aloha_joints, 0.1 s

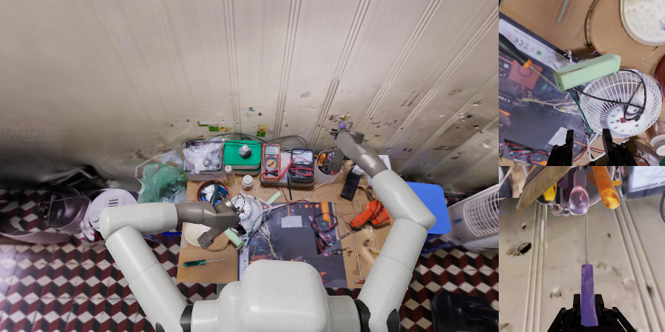R joints 89 37 -108 -54 -49 -26 37, 695 -346 277, 62 -16 -76, 34 94 7, 18. L joints -96 36 122 -111 70 -47 -21, 325 89 173, 7 -17 -98, 83 56 -3, 36. Camera 34 53 1361, 43 -1 -90, -3 -100 -1
[-1.682, 0.633, 2.136, -1.936, 1.222, -0.828, -0.365, 0.51, 1.553, 0.638, -1.878, -0.943, -0.861, -0.458, 0.647, 0.25]

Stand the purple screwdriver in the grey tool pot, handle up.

[-1.682, 0.633, 2.136, -1.936, 1.222, -0.828, -0.365, 0.52, 1.538, 0.639, -1.881, -0.951, -0.865, -0.440, 0.643, 0.21]
